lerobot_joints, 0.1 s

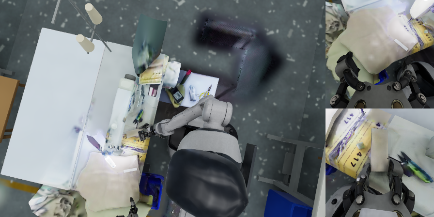R joints -90 -72 50 -105 -86 15 34, 376 -13 33, 73 35 -58, 47 -88 6, 48. L joints 103 -69 -137 -112 33 -48 -67, 347 455 196, 74 -29 -60, -36 -93 1, 121. Camera 245 -157 1221, 1 -6 -100, -97 -24 0
{"right_j1.pos": -89.9, "right_j2.pos": -72.3, "right_j3.pos": 49.6, "right_j4.pos": -105.5, "right_j5.pos": -86.0, "right_j6.pos": 15.4, "right_j7.pos": 34.1, "right_grip.pos": 40, "left_j1.pos": 102.8, "left_j2.pos": -68.8, "left_j3.pos": -136.7, "left_j4.pos": -112.3, "left_j5.pos": 33.0, "left_j6.pos": -48.5, "left_j7.pos": -66.9, "left_grip.pos": 100}

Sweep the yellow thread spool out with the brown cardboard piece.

{"right_j1.pos": -90.4, "right_j2.pos": -73.1, "right_j3.pos": 50.5, "right_j4.pos": -103.8, "right_j5.pos": -84.6, "right_j6.pos": 15.2, "right_j7.pos": 32.7, "right_grip.pos": 8, "left_j1.pos": 102.8, "left_j2.pos": -68.8, "left_j3.pos": -136.7, "left_j4.pos": -112.3, "left_j5.pos": 33.0, "left_j6.pos": -48.5, "left_j7.pos": -66.9, "left_grip.pos": 100}
